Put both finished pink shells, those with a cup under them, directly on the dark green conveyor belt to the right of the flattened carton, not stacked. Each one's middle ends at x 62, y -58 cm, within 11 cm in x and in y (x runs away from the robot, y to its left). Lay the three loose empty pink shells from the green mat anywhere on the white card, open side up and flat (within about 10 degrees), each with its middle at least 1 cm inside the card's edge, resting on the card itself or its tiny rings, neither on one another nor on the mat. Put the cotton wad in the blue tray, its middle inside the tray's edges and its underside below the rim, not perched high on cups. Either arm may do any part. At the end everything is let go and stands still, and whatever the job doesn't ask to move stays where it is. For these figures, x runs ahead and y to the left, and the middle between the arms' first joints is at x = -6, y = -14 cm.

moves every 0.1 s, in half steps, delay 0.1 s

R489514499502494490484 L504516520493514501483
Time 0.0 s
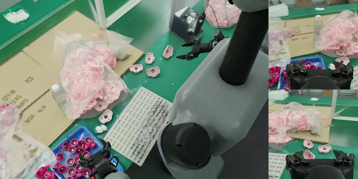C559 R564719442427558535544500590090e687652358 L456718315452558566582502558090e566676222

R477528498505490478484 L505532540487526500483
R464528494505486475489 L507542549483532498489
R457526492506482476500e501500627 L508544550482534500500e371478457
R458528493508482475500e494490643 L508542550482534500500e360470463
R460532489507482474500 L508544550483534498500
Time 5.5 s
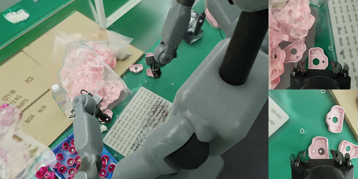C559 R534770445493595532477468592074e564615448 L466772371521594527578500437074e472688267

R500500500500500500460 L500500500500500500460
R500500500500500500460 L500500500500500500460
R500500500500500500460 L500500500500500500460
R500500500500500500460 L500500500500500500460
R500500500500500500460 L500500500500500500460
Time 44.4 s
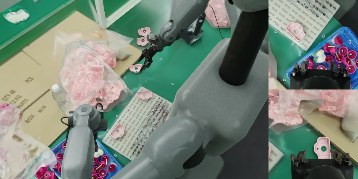C559 R512761451453588496492500600073e596615457 L460744323500600500508500400058e465643238

R500502513501500504500
R502504512
R502504512498500504500
R502502509
R505504503
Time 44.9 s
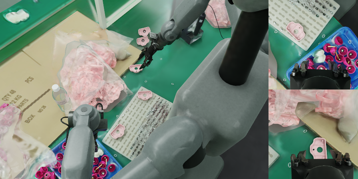C559 R512762454450587496492499600073e596617457 L460744323500600500508500400058e465643238

hold
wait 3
R493518498499500498493
R487530497499500498493
R482532494500500500495
R485526494
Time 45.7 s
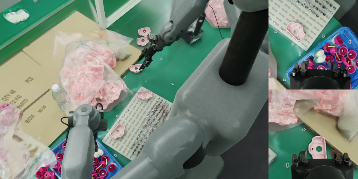C559 R511765454450587496492500600067e595619457 L460744323500600500508500400058e465643238

R489522496
R489516499
R490514498
R490512498
R490512498
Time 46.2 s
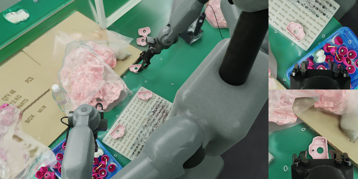C559 R509770454450587496492500600066e590623457 L460744323500600500508500400058e465643238

R489510499
R492508499
R494504499
R496502498
R496500498
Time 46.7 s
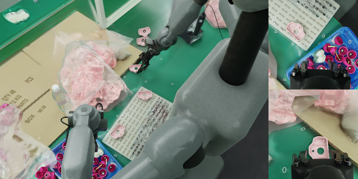C559 R508773453451587496492500600066e589625457 L460744323500600500508500400058e465643238

R497498500
R496498501
R496498501
R497498500
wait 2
R499498498499500498460
R499498498499500498460
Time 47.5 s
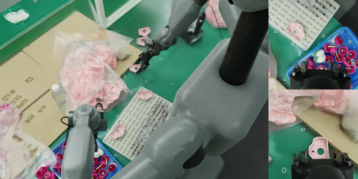C559 R507773453451587496493500600055e588625457 L460744323500600500508500400058e465643238

R497498500500500500460
R500500500500500500460
R500500500500500500460
R502474496
R502448490
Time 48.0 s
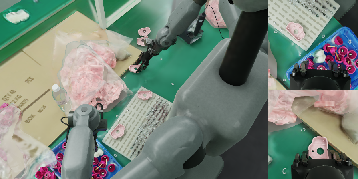C559 R507771452451587496492500600055e589623457 L460744323500600500508500400058e465643238

R502442475
R507452455
R513470437
R513482432
R515492428499498498490
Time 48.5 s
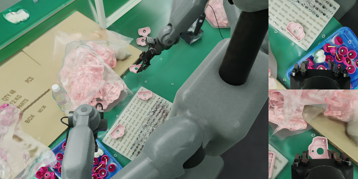C559 R508760441450587497492499600055e593617457 L460744323500600500508500400058e465643238

R516496425499496498490
R511496423499490498490e501508502
R510496421499484498490e498508501
R513498424498482501490
R516498425500480500490
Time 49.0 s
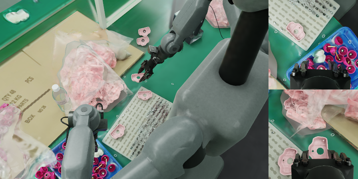C559 R511759425451587493484500599055e592617457 L460744323500600500508500400058e465643238

R517500423499480498490
R514500423499480498490
R516500425499480498490
R516500422499478498490
R516500425499478498490
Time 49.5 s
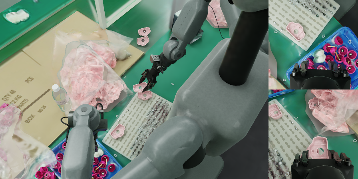C559 R513758407453587484467500594055e587617456 L460744323500600500508500400058e465643238

R516498425499480498490e476512496
R513500424500480500490e475516498
R513504422500480500490
R512504451499488498490
R510512458499490498490
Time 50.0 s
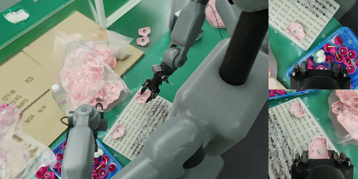C559 R516758389457587476451500587055e580620455 L460744323500600500508500400058e465643238

R508520460500488500490
R508522457499488498490
R506514476499494498490
R502516490
R502522496500498500490
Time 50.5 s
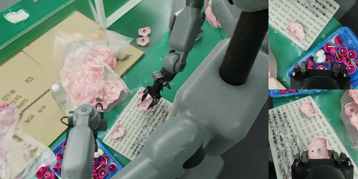C559 R518762382459587472445501583055e574624453 L460744323500600500508500400058e465643238

R503524495
R502520496
R502518496
R500516497502498499490
R503514497
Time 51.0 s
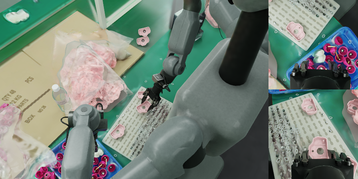C559 R518767381460587472444500583055e572627453 L460744323500600500508500400058e465643238

R500514497e504516502
R502512499e505516503
R503506500
hold
hold
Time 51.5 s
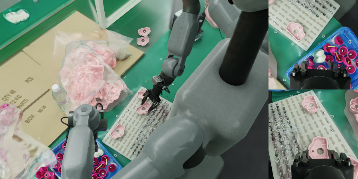C559 R518768380460587472443500582055e571629453 L460744323500600500508500400058e465643238

hold
R501502502500500500514
R500502500500500500512
R500502500500500500510
hold
hold
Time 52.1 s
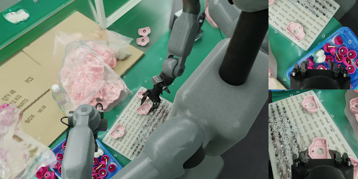C559 R518769380460587472443500582065e572629453 L460744323500600500508500400058e465643238

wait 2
R513472510
R525444518
R525418521
R518406519
R507412512e572434505
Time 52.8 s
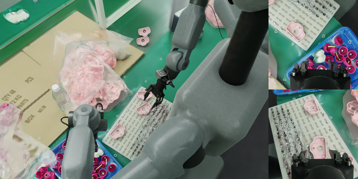C559 R523755383461587472443501582066e580619454 L460744323500600500508500400058e465643238

R499422508e564448502
R494454502
R493480501
hold
hold
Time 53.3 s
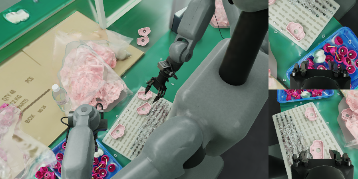C559 R523746384460587472443500582066e589611455 L460744323500600500508500400058e465643238

hold
hold
hold
hold
hold
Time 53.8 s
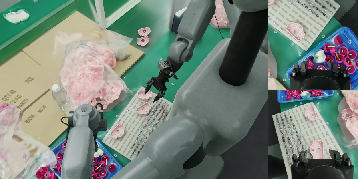C559 R523745384460587472443500582066e589610455 L460744323500600500508500400058e465643238

hold
hold
hold
hold
hold
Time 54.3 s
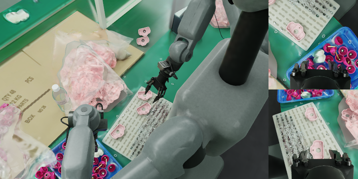C559 R523745384460587472443500582066e589610455 L460744323500600500508500400058e465643238

done
